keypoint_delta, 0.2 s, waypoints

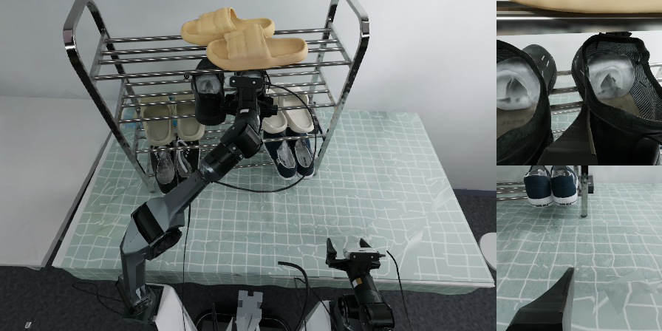R 318 788 269, 1 39 92, 100 0 -1, 95. L 19 485 565, 8 31 95, 100 -1 -8, 72. Camera 907, 2 82 57, 100 -3 0

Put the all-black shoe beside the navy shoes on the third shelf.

R500500500 L499508508509504500481500498
